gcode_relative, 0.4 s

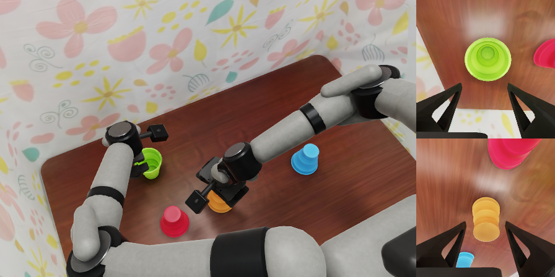R 327 64 72, 0 0 -100, 95 32 0, 77. L 503 246 98, 2 1 -100, -100 2 -2, 90. Camera 24 261 969, 45 -23 -87, -46 -89 0

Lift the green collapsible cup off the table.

T1 G91 G1 X-0.5 Y2.5 Z34.8 A0.4 B0.1 C0.2 S80.6
T2 G91 G1 X-1.3 Y-35.4 Z-17.3 A-0.1 B0.1 C-0.1 S90.0
